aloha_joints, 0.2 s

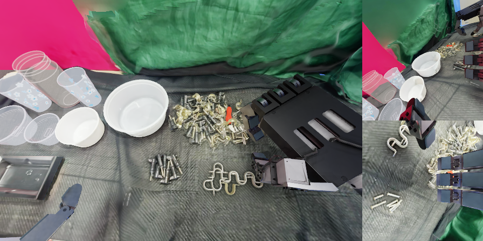R joints 114 -93 -95 -60 50 3 -72, 525 -20 83, 4 -12 -99, -98 17 -6, 34, tips -111 -66 130, -103 -105 129, -80 -124 130, -56 -141 122. L joints -84 -43 -144 92 -98 -137 -27, 423 442 169, 94 -1 -35, 0 -100 2, 114, tips -111 41 144, -161 175 130, -136 197 130, -110 216 121. Camera 401 138 418, 49 6 -87, 3 -100 -5
[-1.474, -0.756, -2.512, 1.611, -1.711, -2.387, -0.464, 1.00, -0.111, 0.041, 0.144, -0.161, 0.175, 0.130, -0.136, 0.197, 0.130, -0.110, 0.216, 0.121, 1.990, -1.619, -1.662, -1.051, 0.875, 0.045, -1.248, 0.29, -0.111, -0.066, 0.130, -0.103, -0.105, 0.129, -0.080, -0.124, 0.130, -0.056, -0.141, 0.122]

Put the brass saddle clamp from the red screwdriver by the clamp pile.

[-1.474, -0.756, -2.512, 1.611, -1.711, -2.387, -0.464, 1.00, -0.112, 0.041, 0.144, -0.160, 0.174, 0.130, -0.135, 0.196, 0.130, -0.110, 0.216, 0.121, 2.177, -1.626, -1.649, -0.802, 0.860, 0.023, -1.251, 0.29, -0.111, -0.067, 0.130, -0.103, -0.105, 0.129, -0.080, -0.124, 0.130, -0.056, -0.142, 0.122]
